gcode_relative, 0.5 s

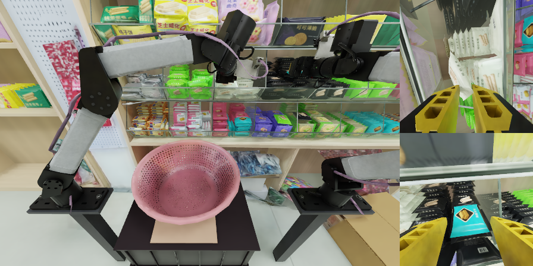R 343 -407 337, 98 -13 -17, -13 -99 -1, 71. L 318 -109 333, 92 -26 -28, -27 10 -96, 19. Camera -251 -1 428, 83 0 -55, 0 -100 0

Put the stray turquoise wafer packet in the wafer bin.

T1 G91 G1 X13.0 Y0.0 Z-14.0 A-0.1 B0.1 C-1.8 S66.3
T2 G91 G1 X0.0 Y0.0 Z0.0 A0.0 B0.0 C0.0 S16.3
